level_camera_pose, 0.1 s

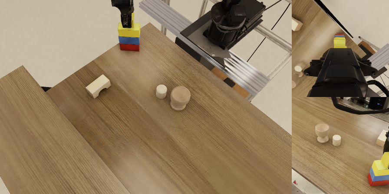R -46 430 462, -1 100 2, 6 -1 100, 28. Camera 546, 0 89 46, 100 0 0
R488607366499600502506499600028

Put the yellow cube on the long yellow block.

R489609365499600501508499600000
